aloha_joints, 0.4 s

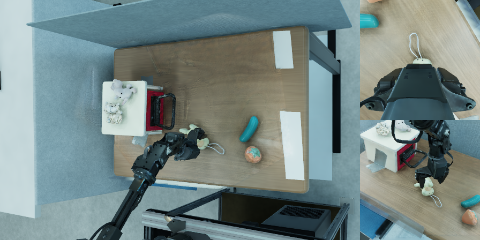R joints -7 12 27 -1 50 120, 292 -36 57, 2 0 -100, -81 59 -2, 51. Camera 380 -479 913, -3 50 -87, 5 -86 -50
[-0.127, 0.208, 0.474, -0.017, 0.865, 2.103, 0.98]

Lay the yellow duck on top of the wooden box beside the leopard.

[-0.126, 0.331, 0.508, -0.015, 0.737, 2.106, 0.99]
